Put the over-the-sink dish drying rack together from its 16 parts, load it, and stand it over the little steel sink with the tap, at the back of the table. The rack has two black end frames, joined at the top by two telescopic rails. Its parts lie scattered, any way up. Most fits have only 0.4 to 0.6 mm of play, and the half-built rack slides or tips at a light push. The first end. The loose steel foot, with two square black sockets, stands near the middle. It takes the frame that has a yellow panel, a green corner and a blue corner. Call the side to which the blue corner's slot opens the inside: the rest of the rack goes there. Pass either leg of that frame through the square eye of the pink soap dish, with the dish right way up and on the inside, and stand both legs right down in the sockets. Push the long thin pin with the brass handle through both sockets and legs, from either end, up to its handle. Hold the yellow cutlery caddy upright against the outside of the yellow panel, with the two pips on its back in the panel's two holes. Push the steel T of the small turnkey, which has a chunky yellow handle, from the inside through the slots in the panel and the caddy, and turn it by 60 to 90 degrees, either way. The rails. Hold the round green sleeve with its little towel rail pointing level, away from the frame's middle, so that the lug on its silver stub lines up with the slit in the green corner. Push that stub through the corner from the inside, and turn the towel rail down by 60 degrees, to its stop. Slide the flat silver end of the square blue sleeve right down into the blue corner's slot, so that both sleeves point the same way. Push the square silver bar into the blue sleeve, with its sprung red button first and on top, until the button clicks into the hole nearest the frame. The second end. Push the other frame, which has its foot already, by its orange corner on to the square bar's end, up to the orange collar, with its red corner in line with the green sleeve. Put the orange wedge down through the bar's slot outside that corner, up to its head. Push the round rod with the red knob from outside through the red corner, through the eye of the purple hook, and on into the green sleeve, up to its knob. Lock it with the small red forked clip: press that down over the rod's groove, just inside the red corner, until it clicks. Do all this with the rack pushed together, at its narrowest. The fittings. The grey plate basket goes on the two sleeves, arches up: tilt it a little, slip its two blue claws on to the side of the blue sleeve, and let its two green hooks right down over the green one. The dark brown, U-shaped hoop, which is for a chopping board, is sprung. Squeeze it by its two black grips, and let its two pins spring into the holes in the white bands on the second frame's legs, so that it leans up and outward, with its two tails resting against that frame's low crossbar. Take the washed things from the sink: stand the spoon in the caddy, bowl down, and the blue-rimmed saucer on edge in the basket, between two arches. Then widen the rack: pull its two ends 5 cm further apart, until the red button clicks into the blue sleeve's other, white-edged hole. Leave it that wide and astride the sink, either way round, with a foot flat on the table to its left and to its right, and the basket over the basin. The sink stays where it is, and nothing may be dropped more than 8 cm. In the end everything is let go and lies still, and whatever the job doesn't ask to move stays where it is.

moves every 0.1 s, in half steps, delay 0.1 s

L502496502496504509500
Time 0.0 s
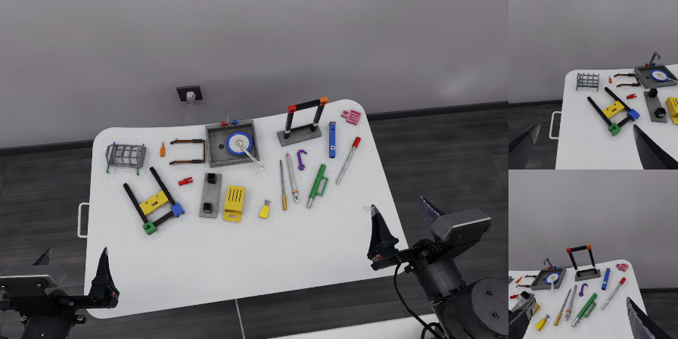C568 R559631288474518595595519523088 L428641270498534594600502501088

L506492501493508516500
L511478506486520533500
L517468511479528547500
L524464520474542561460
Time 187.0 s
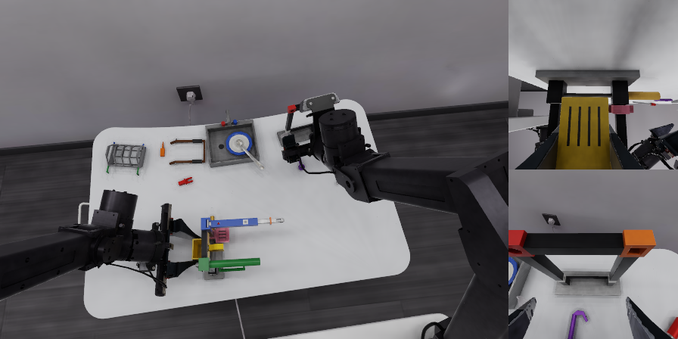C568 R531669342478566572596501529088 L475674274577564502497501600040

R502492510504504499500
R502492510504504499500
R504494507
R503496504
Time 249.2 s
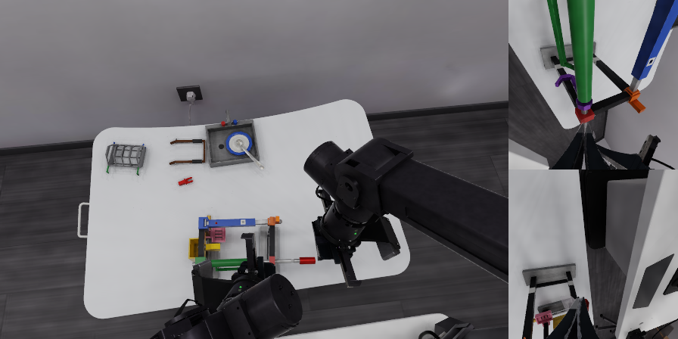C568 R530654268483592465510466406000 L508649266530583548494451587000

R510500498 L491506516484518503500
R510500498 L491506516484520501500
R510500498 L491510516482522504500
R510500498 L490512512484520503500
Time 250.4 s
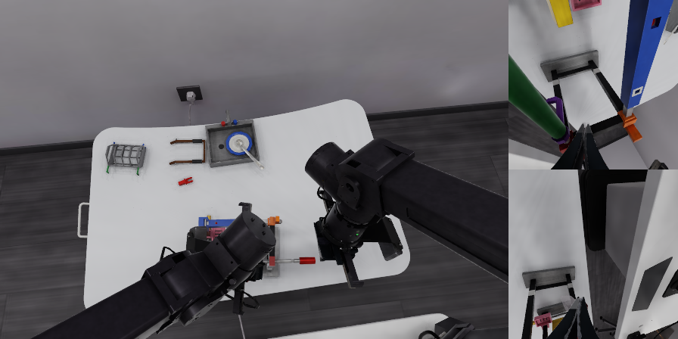C568 R531654268485592465511466406000 L505654272534589530510465593000

L512504498
L510502500
L510504498
L510504498
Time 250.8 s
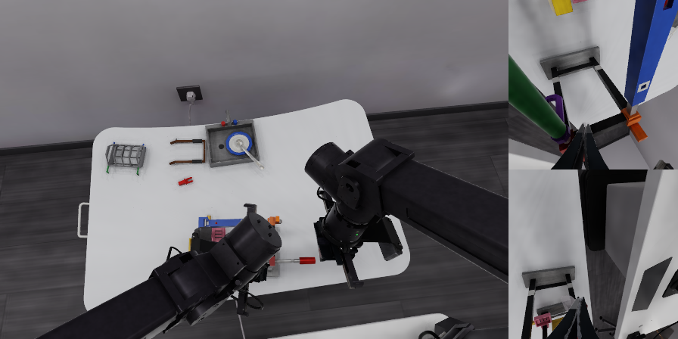C568 R531654268485592465511466406000 L507654272534589530510465593000

L505502497
hold
hold
L502502498
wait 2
L506502499
L508502500
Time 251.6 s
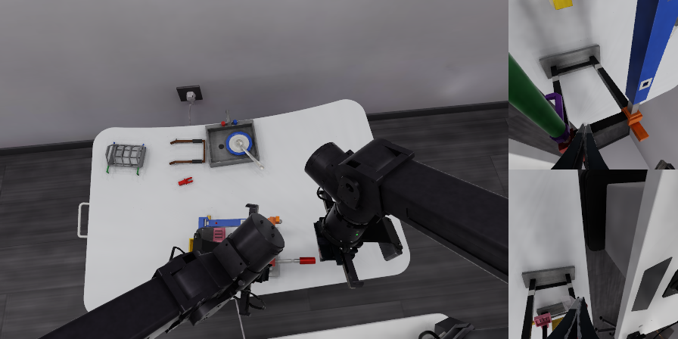C568 R531654268485592465511466406000 L507654272534589530510465593000

R496502499 L508500498
R489504498 L506500499
R484504499 L504500499
R482502502 L504500499
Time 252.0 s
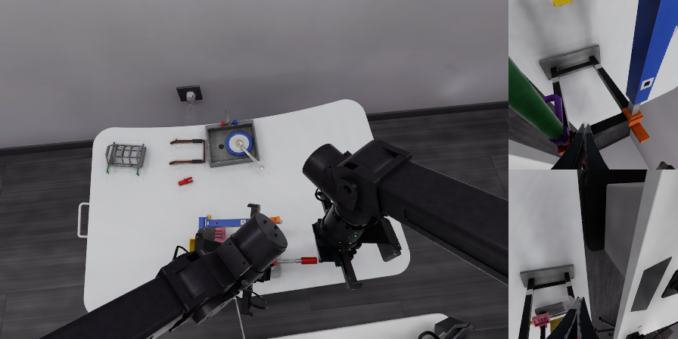C568 R530654267485592465511466407000 L508654272533589530510465593000

R483500506 L504498499
R482500504 L504498499
R482502502 L504500499
R486502503 L504498499
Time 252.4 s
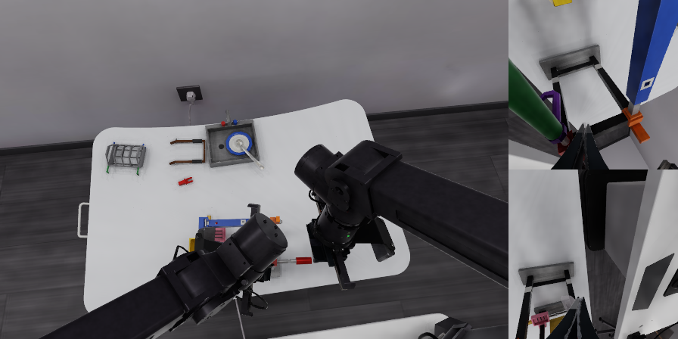C568 R528654267486593465511466407000 L508654272533589530510465593000

R491500504
R495500503
R495500503
R494500501
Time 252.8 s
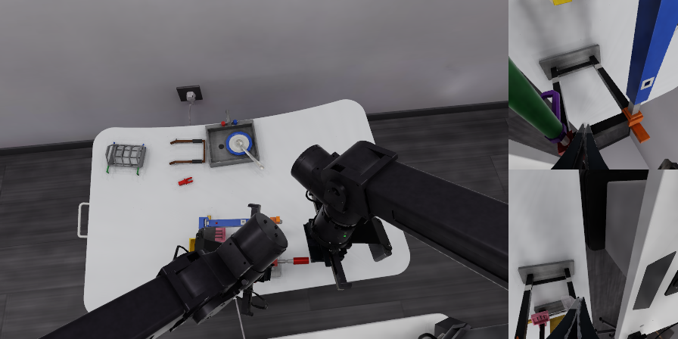C568 R527654268486593465511466406000 L508654272534589530510465593000

R494500501
R496500501
hold
hold
hold
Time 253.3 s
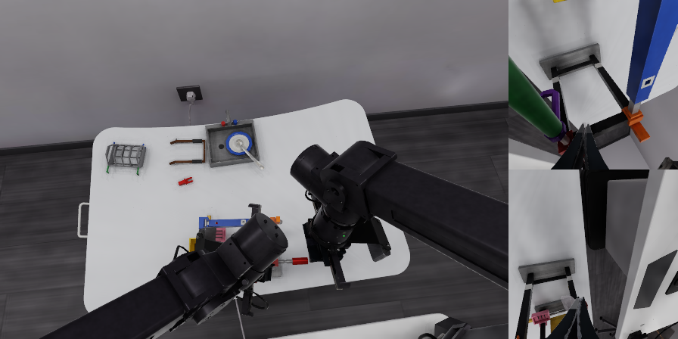C568 R526654268485593465511466406000 L508654272534589530510465593000

hold
R492500500
R485500497
R479500496
R479500498
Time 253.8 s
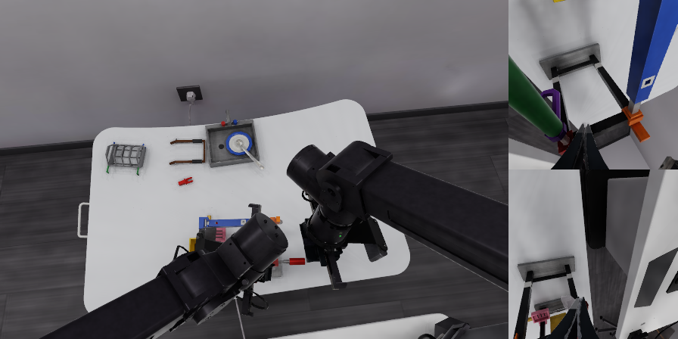C568 R524654267485592465511466406000 L508654272534589530510465593000

R484500499
R487498498
R485498499
R485500499
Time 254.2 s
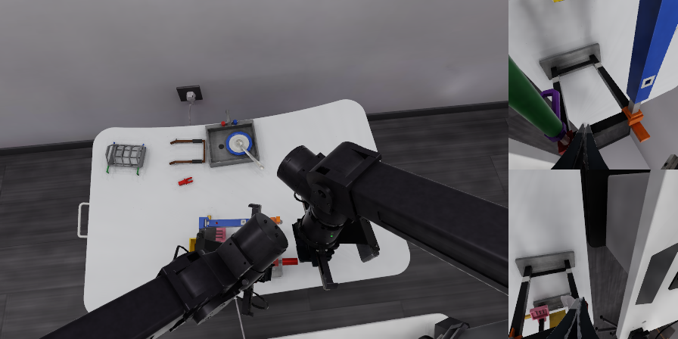C568 R521654268485593465511467406000 L508654272534589530510465593000

R487500497
R489500498
R491500498
R493498497
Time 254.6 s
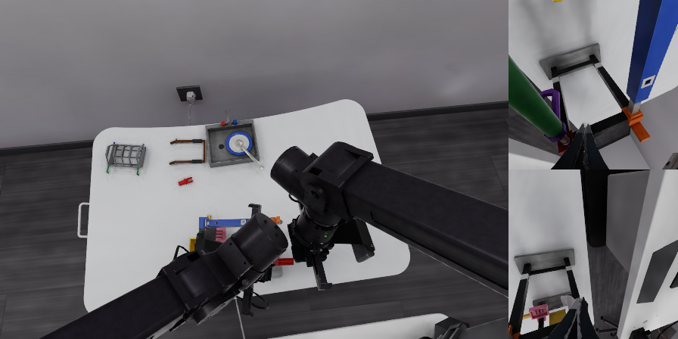C568 R520654267486593465510466406000 L508654272534589530510465593000

R493498497
R493498497
R493498497
R493498497
R493498497
R494498499
R494498499
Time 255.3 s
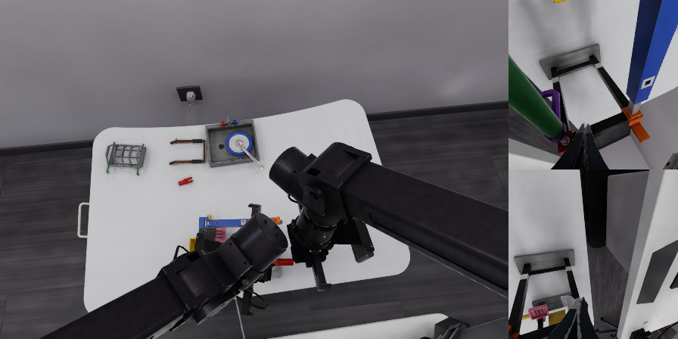C568 R520654267486593465510466406000 L508654272534589530510465593000

R494498499
R496500499
R496500501
R496500501
R496500501
R496500501
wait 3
R504500499 L496496499
R512500500 L491492498
R518500500 L486474491
R525500501 L480458484
R525502501502498491500 L471456486
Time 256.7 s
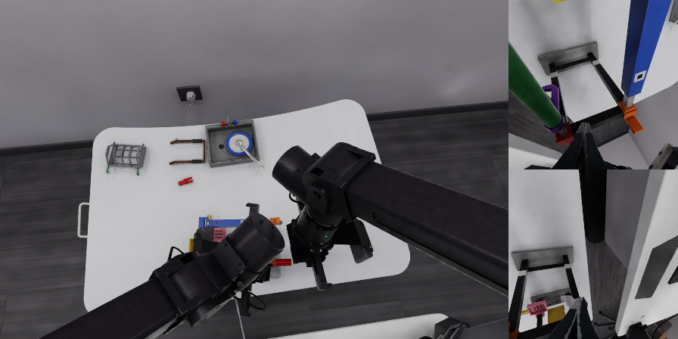C568 R519654267480591464511466407000 L508649271538588530510464593000

R527504501504498489500 L460464492496496509500
R527504501503498487500 L449476519489490508526
R527504501502498487500 L442482545485486507526
R527504501502500487500 L426502578479482506519
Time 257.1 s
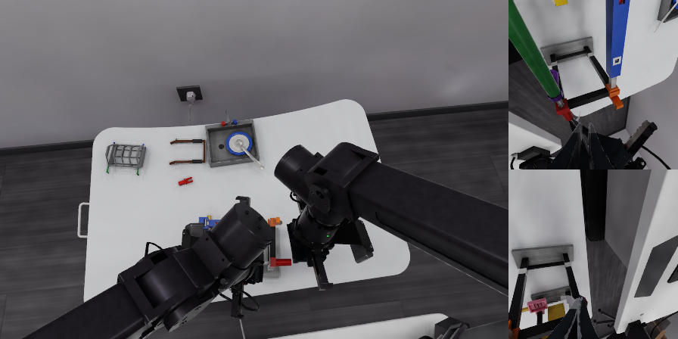C568 R519653267480591464512466407000 L503641275538588529505467594022

R525504501502500487500 L418518596475480505500
R523504501504498489500 L402542600472478502500
R516504501503498493500 L398552592473478497500
R510502500 L392566579476480495500
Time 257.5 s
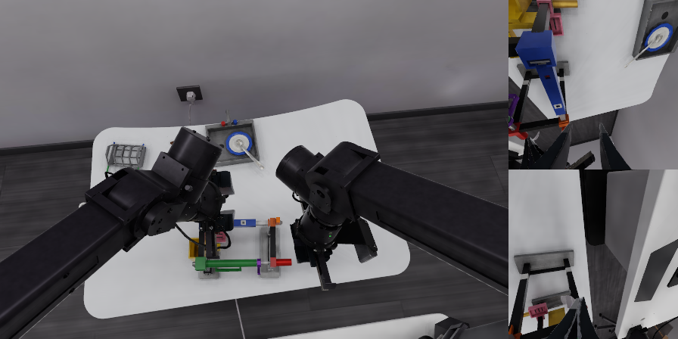C568 R522654267484592465511466407000 L488645296537590522489481598025

R504502501 L390574570478482494500
L387582556482482491500
L387588546483482489500
L394588530487482488500
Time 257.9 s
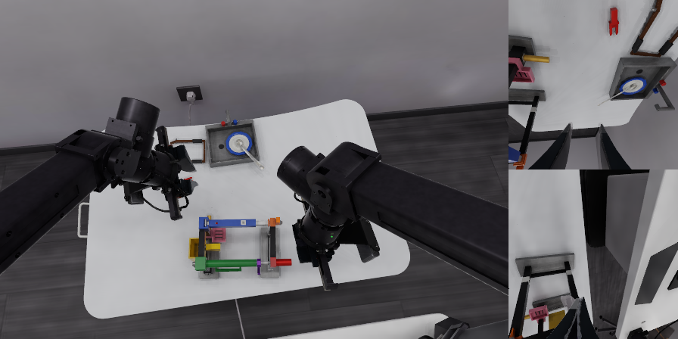C568 R522654267485592465511466406000 L468659310542589519475492596025

L402588520487484488500
L431580512490488492500
L456574505493492493500
L483554497493496497500
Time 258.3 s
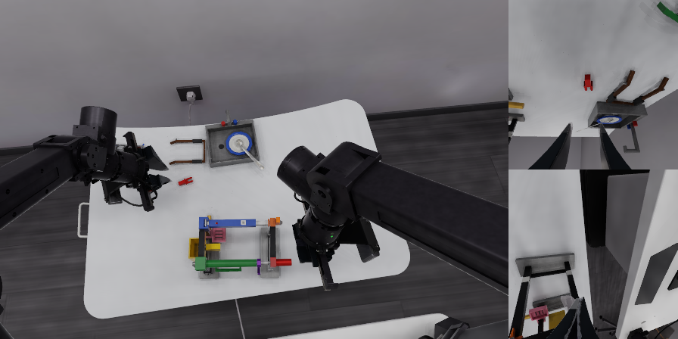C568 R522654267485592465511466406000 L454673315546586520465497594025

L496542491494498499500
L498524488492498502500
L495516485492498502500
L494512483490498502500
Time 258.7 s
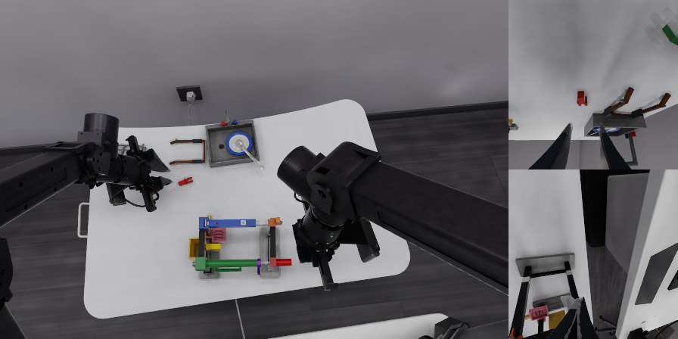C568 R522654267485592465511466406000 L454677316547586521465497594025

L492510483492498502500
L492510483490498502500
L494510483490498502500
L495510485493498504500
L496506491
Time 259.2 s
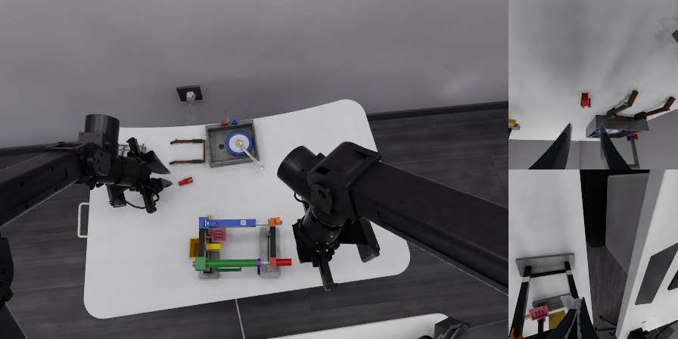C568 R522654267485592465511466406000 L454678315547586519465499594025

L495504495
hold
hold
hold
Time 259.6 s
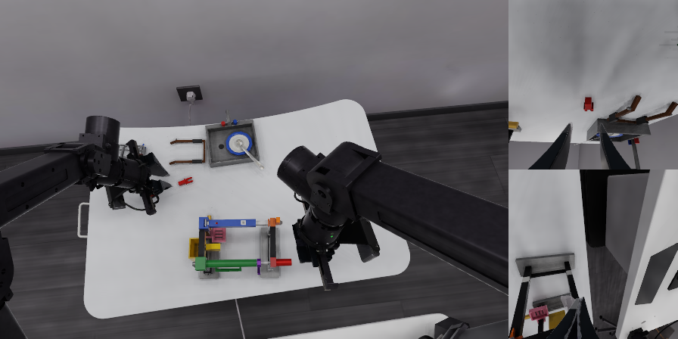C568 R522654267485592465511466406000 L454679314546587518464500593025

hold
L505510503
L511522506
L514528507
L514526507
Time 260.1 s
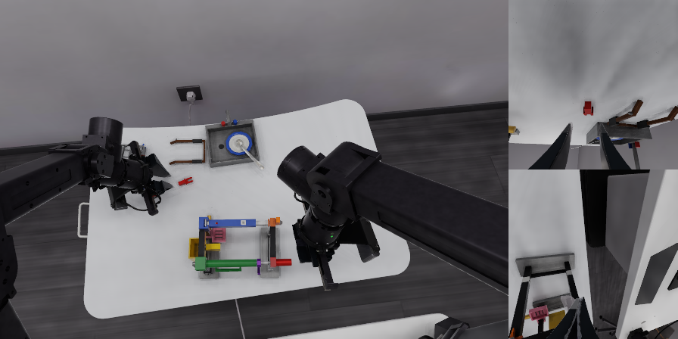C568 R522654267485592465511466406000 L455682314546587517464500593025

L510516508
L508514509
L508514509
L507514507
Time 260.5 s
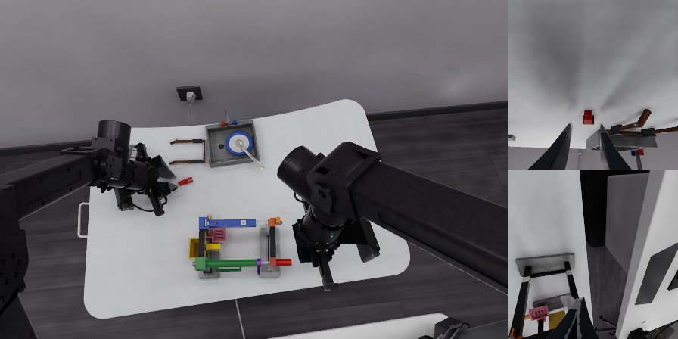C568 R522654267485592465511466406000 L456685315546587518464500593025

L507514507
L507514507
L506510507
L503504505
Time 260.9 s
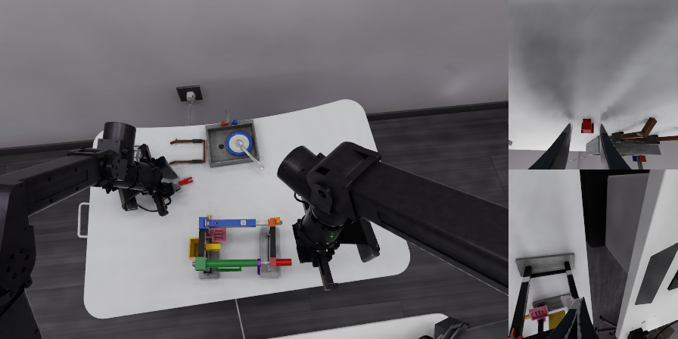C568 R522654267485592465511466406000 L458687315546587517464500593025

L501502504
hold
hold
L502502502500500500474
